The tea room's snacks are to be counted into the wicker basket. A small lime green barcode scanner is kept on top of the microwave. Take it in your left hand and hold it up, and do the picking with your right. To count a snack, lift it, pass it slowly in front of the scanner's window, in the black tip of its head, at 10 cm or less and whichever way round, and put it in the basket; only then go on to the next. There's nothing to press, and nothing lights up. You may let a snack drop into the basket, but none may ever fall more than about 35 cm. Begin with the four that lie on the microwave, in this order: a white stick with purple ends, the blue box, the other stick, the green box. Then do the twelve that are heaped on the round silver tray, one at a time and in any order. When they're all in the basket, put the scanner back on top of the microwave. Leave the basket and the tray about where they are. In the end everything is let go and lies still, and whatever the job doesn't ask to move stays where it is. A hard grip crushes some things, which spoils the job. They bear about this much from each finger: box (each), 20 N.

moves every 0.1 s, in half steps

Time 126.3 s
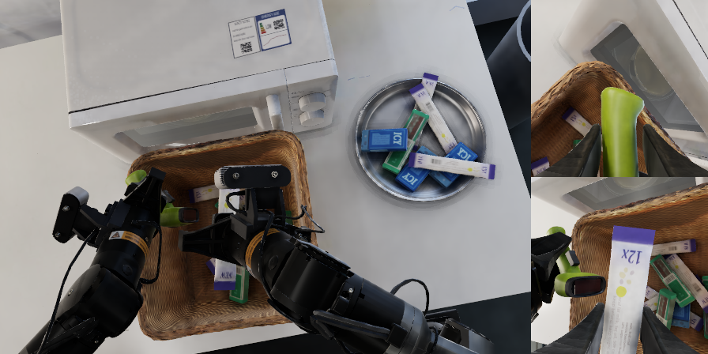C577 R476650265451581532586550509028 L443660279491573567551445566031

R523558485
R512536495500500500516
R502512500502500502516
R498504502502500502509
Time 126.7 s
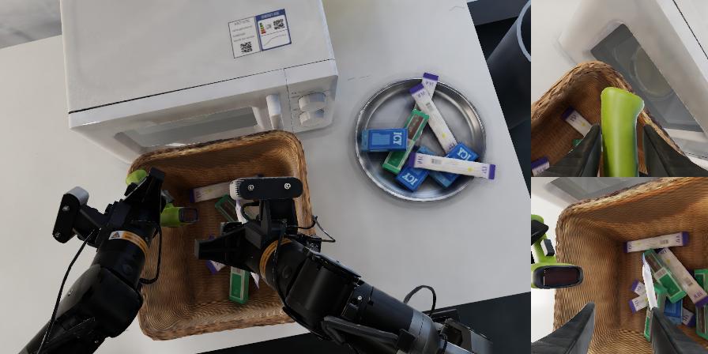C577 R479655264451581532587549508043 L443660279491573567551445566031

R498504502
R500508502
R500508502
R525512517500496496516
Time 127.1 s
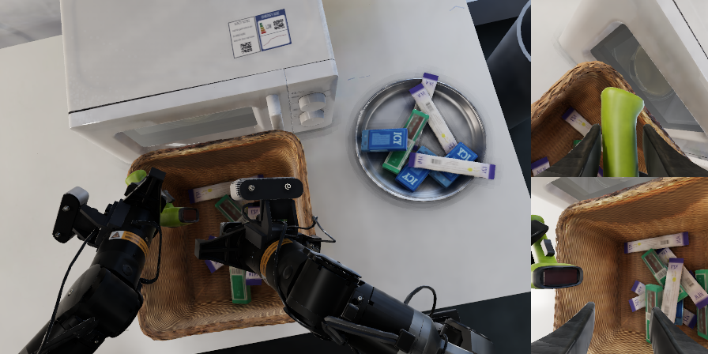C577 R479656264451581532587549508047 L443660279491573567551445566031

R550514533500492492516
R566514542501488488508
R572516540499486486500
R574520536497486484500
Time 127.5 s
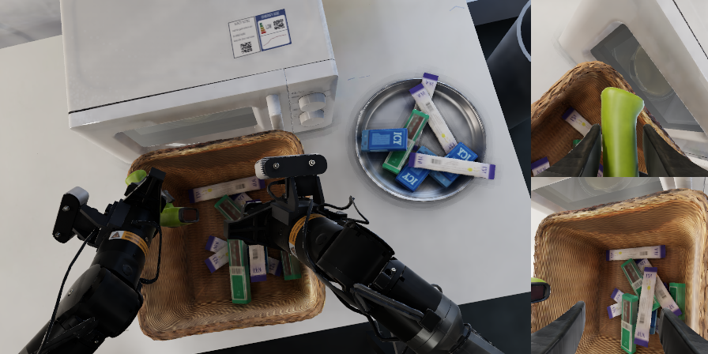C577 R489657272454583532589544514058 L443660279491573567551445566031

R574522536495486484500
R574524534495486486500
R574524534495486486500
R572526534493486486500
